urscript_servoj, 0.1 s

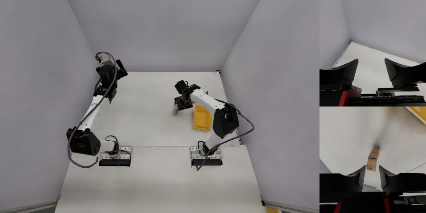R joints 28 97 74 -57 7 105, 302 -115 123, 21 -1 -98, -93 -30 -20, 47. L joints -9 76 69 -3 -18 -14, 439 287 341, 96 19 -19, 23 -94 24, 92. Camera -170 12 967, 49 0 -87, 0 -100 0
servoj([0.4954, 1.6857, 1.2956, -0.9870, 0.1216, 1.8411]) # right
rq_move(125) # right
servoj([-0.1539, 1.3254, 1.2078, -0.0605, -0.3207, -0.2424]) # left
rq_move(0) # left

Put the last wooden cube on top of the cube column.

servoj([0.4987, 1.6148, 1.4869, -1.2006, 0.1211, 1.8474]) # right
rq_move(122) # right
